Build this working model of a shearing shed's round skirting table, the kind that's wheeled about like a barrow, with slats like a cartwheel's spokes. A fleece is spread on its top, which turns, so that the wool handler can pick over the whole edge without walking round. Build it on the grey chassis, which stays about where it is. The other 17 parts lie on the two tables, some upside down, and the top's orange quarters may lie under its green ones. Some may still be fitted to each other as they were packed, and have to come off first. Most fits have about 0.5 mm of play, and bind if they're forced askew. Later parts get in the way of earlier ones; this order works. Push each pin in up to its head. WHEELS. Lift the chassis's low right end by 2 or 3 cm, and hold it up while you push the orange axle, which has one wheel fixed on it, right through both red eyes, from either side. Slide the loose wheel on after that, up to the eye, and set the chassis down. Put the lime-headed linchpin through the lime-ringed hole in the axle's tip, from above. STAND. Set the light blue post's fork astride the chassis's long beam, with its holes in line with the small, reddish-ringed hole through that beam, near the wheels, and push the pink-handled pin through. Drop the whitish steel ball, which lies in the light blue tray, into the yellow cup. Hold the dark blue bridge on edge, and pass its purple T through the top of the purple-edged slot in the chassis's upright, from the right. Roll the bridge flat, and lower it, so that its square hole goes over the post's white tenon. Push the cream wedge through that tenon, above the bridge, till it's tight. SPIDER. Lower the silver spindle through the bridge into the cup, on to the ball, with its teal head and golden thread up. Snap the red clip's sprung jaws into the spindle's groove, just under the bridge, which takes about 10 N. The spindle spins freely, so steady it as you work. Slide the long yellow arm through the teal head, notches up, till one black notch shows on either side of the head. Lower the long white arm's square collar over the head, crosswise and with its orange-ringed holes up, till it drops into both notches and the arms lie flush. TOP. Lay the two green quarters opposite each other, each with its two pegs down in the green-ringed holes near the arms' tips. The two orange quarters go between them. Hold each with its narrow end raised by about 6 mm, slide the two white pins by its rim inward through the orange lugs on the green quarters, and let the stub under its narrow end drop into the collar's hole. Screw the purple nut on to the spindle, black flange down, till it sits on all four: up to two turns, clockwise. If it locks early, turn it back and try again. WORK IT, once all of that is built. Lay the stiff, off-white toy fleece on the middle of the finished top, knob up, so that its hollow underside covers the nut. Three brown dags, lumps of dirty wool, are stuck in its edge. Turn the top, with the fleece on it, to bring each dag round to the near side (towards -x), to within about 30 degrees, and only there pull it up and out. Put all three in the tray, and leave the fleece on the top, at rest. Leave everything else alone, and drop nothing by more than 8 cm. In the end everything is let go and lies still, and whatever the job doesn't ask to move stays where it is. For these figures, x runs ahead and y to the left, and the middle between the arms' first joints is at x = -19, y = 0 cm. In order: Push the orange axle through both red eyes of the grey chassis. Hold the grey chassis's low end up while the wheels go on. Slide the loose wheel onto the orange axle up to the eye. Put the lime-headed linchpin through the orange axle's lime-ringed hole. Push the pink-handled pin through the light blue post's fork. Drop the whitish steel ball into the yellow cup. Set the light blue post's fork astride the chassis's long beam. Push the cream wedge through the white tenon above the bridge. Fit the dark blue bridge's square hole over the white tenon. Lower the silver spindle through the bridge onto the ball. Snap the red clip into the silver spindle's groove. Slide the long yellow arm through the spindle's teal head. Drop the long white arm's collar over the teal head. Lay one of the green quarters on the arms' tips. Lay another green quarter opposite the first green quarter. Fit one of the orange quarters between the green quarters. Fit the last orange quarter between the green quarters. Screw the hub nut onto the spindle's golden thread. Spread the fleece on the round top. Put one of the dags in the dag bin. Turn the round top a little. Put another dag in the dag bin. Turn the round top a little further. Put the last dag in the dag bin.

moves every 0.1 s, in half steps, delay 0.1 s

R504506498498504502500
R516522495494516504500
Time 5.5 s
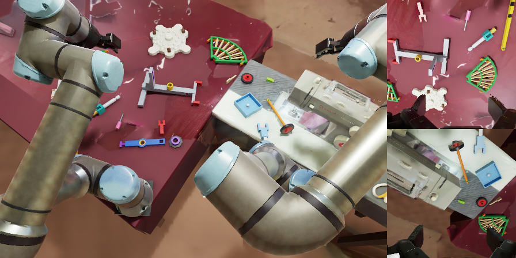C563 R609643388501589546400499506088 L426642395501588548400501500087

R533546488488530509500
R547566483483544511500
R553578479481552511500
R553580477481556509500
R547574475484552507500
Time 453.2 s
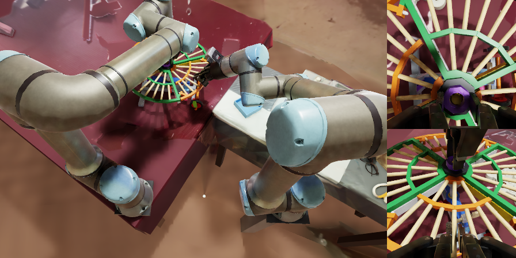C563 R501697414437570534542495590011 L470692429497600504598504480040

L500500498498548502500
L500500500498530502500
L500500500500512500500
hold
hold
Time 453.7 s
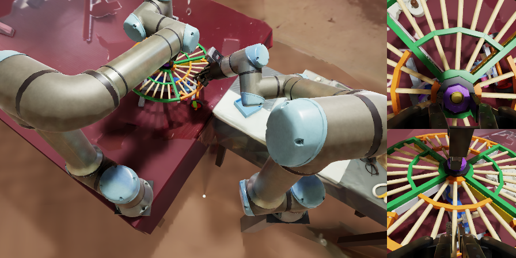C563 R501697414437570534542495590011 L470692429496600504590505457040

hold
hold
L500500500500502500516
L500500500500500500516
L500500500500500500516
hold
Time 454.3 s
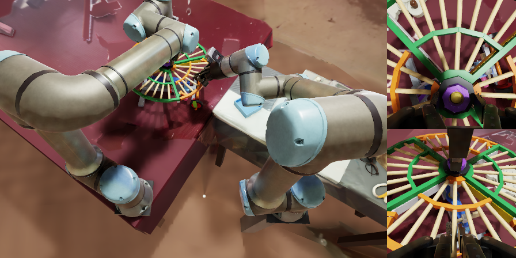C563 R501697414437570534542495590011 L470692429497600504590505457054

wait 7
L500494500
L500486500
L500474498
L502468500
L502464500
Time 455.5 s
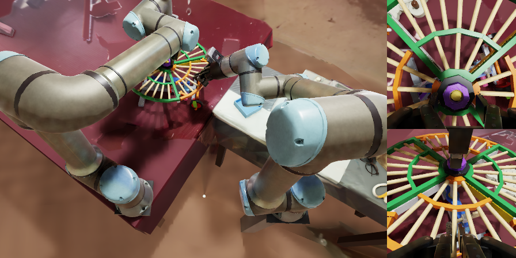C563 R501697414437570534542495590011 L469689429497600504590505457056

L502476500
L502474498500500500509
L502474498500500500509
L502472500500500500508
L502486500
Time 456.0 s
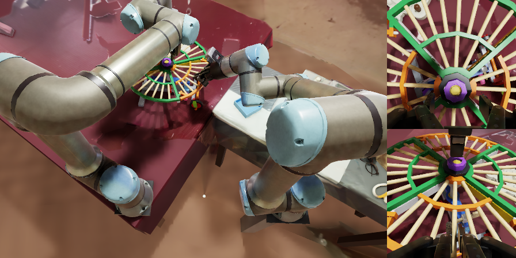C563 R501697414437570534542495590011 L470683429497600504590505457066

L502494502
hold
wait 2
L501498524502494500500
L501494582508478498500
L493494653514460495500
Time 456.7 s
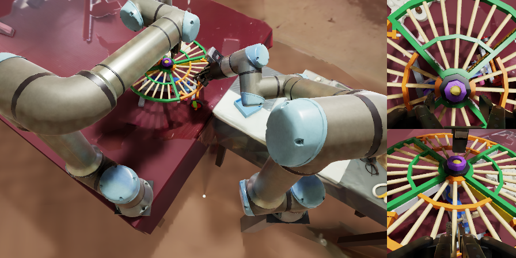C563 R501697414437570534542495590011 L470682431497600505591505459066

L482498697517446491500
L473506692517448491500
L474510638514462493500
L486508567506482498500
L495504518
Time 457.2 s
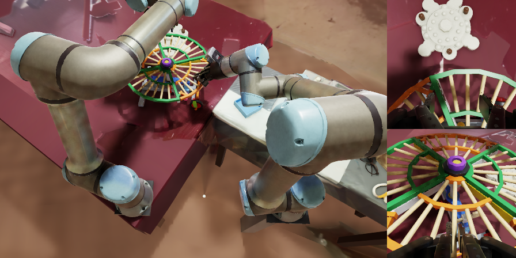C563 R501697414437570534542495590011 L466682467499599516600503492066

hold
hold
hold
L501506514
L503524552502496500500
L506550602502492500500
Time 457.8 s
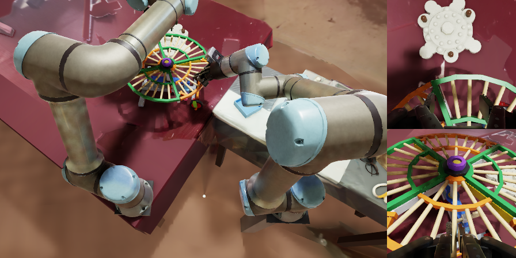C563 R501697414437570534542495590011 L466683470498599516600503493066

L506582644504490498500
L500608664504488498500
L494626663504488498500
L487628647504488498500
L485614615504490498500
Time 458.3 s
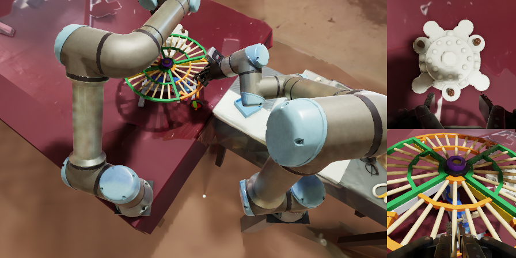C563 R501697414437570534542495590011 L466703502498598519600501502066

L486580573502494500500
L496538530
L498510508
hold
hold
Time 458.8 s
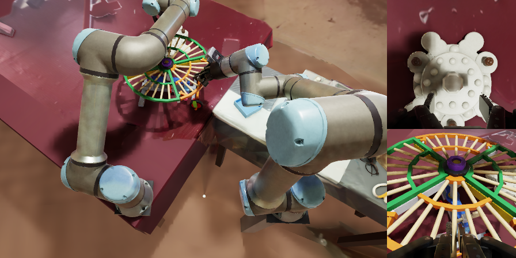C563 R501697414437570534542495590011 L464716514498598520600501505066

hold
L498508502
L498514504
L496524508
L497528510500498500500
L497532512
L499528512
L497528512
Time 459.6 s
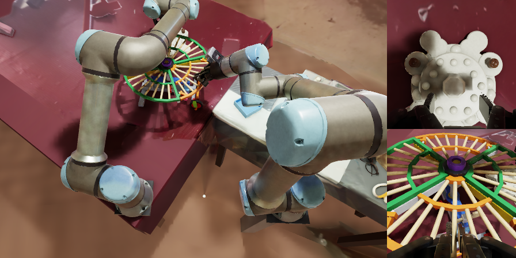C563 R501697414437570534542495590011 L464722516498598519600501506066

L497528510500498498500
L497532510
L499532510
L498522508
L498522508
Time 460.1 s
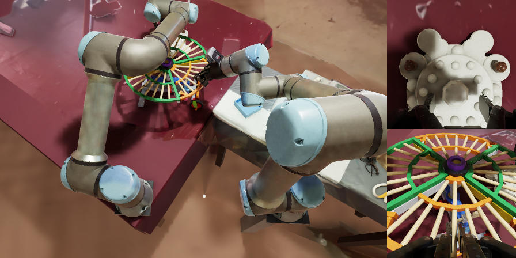C563 R501697414437570534542495590011 L463728518498598519600500507066

L498524508
L498530508
L500528506
L500526506
L500520504
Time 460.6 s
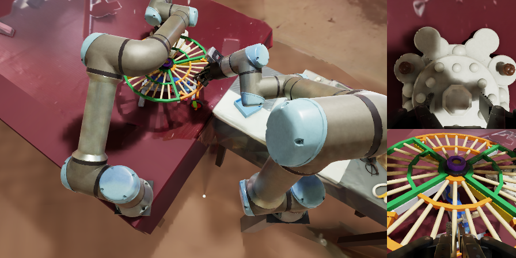C563 R501697414437570534542495590011 L463734520498598519600500507066

L500512504
L500504502500500500460
L502504500500500500460
L500500500500500500460
L500500500500500500460
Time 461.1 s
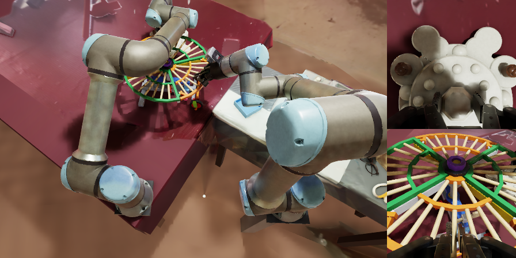C563 R501697414437570534542495590011 L463736520498598519600500507047

L500500500500500500460
L500500500500500500460
L500500500500500500460
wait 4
L500496500
L500492500
L502480498
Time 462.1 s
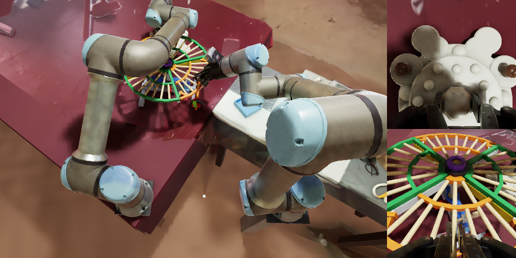C563 R501697414437570534542495590011 L463736520498598519600500507044

L502470496
L502460496
L502472498
L502474496
L502468496
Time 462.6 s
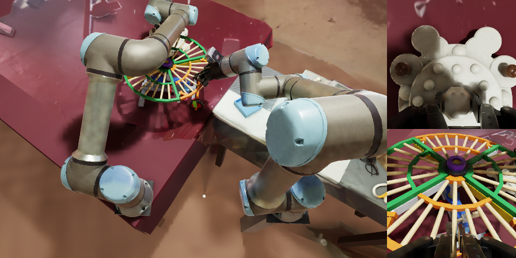C563 R501697414437570534542495590011 L463731519498598519600501507044

L502460494
L502462492
L504466494
L504466494
L502466494
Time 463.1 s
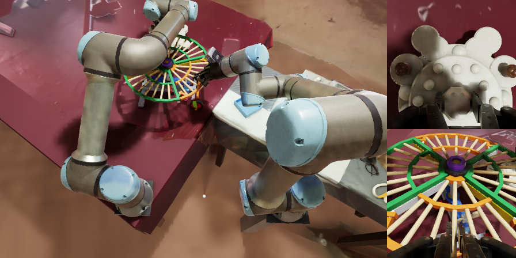C563 R501697414437570534542495590011 L463725518498598519600501507044

L502472498
L502482500
L502494502
L502496500
L500496500
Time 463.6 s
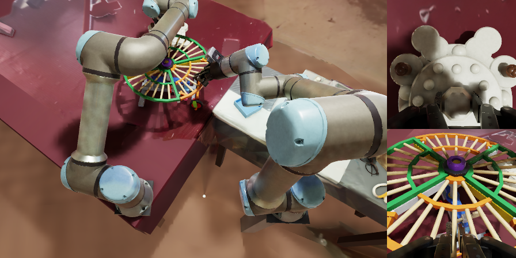C563 R501697414437570534542495590011 L463721517498598519600500507044

hold
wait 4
L502488504
L503454510
L505406518
L505368520
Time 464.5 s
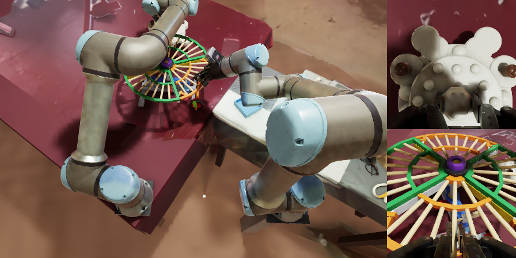C563 R501697414437570534542495590011 L463716518498598519600500507044

L505346512
L500342500
L497352486
L495380482
L495424484
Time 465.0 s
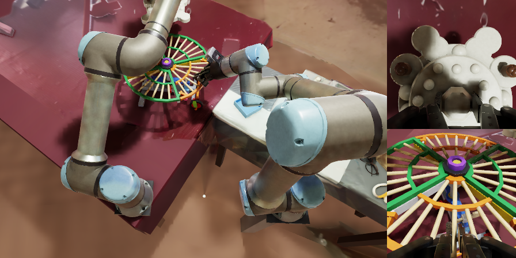C563 R501697414437570534542495590011 L463682519498598520600500507044

L498470492
hold
L500504500
hold
hold
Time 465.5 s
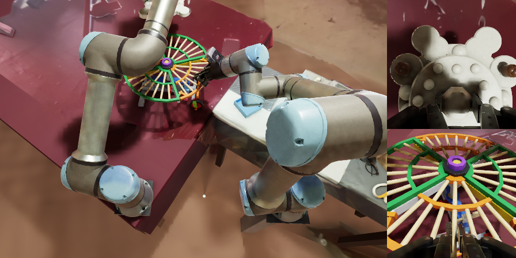C563 R501697414437570534542495590011 L463675517498598519600500507044

L500504500
L500504500
hold
L502500498
L507494490
L515484479500502500490
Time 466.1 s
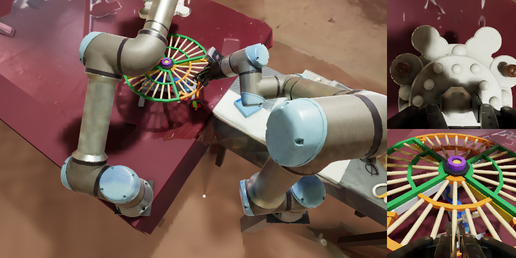C563 R501697414437570534542495590011 L463675517498598519600501507044

L524470465502504500490
L529464452500508500490
L532460436500508500490
L534458424500510500490
L535462408502510500490
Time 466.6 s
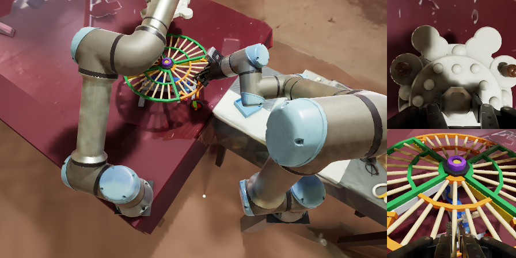C563 R501697414437570534542495590011 L468670507499598519600501502044

L532464396502512500490
L527470382500512502490
L521478375500512502490
L516488365500512502490
L508496361502512500490
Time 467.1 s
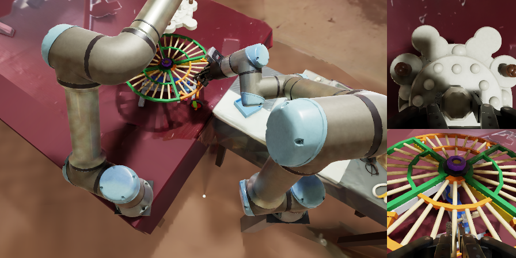C563 R501697414437570534542495590011 L475665482499598519600502493044

L502506358502514500490
L496514362502512500490
L490522364500512500490
L487526375500510500490
L483530385500510500490
